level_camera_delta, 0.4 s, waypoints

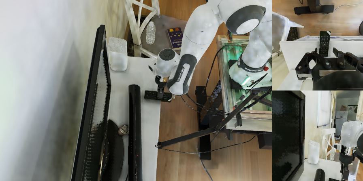R 139 1213 629, -1 100 0, -9 -1 -100, 70. Camera 1296, 0 89 46, 100 -1 0

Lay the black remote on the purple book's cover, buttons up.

R497563496501504498499
